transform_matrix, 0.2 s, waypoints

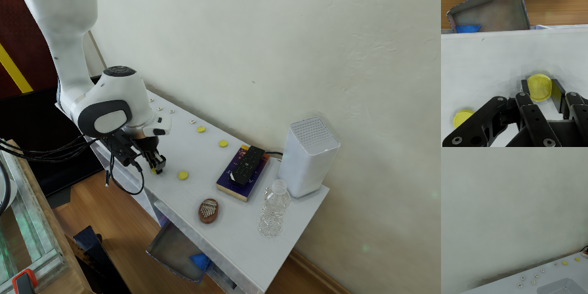R 371 -67 13, 0 0 -100, 0 100 0, 31. Camera 191 -573 577, 50 51 -70, 70 -72 -3
matrix: -1.000 -0.003 -0.003 0.371 -0.003 1.000 0.000 -0.067 0.003 0.000 -1.000 0.013; gripper: 0.031

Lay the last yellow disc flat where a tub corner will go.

matrix: -1.000 -0.006 0.000 0.370 -0.006 1.000 0.002 -0.067 0.000 0.002 -1.000 0.019; gripper: 0.000
